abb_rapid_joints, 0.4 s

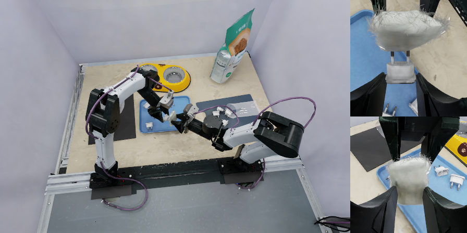R joints 55 77 12 64 1 -1, 213 -10 143, 59 80 -2, 81 -59 1, 34. L joints -31 116 94 -79 49 98, 248 33 109, -50 -58 -64, -80 59 9, 38. Camera -190 12 889, 49 -3 -87, -10 -99 -2
T_ROB_R: MoveAbsJ [55.4,77.2,12.2,64.4,0.9,-0.7], vmax, fine, tool0;
T_ROB_R: g_MoveTo 34.2;
T_ROB_L: MoveAbsJ [-31.1,116.3,94.2,-78.7,49.0,98.1], vmax, fine, tool0;
T_ROB_L: g_MoveTo 38.2;

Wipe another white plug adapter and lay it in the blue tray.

T_ROB_R: MoveAbsJ [55.4,77.1,12.2,64.4,0.9,-0.7], vmax, fine, tool0;
T_ROB_R: g_MoveTo 0.0;
T_ROB_L: MoveAbsJ [-31.1,113.6,93.1,-78.4,49.0,98.1], vmax, fine, tool0;
T_ROB_L: g_MoveTo 0.0;
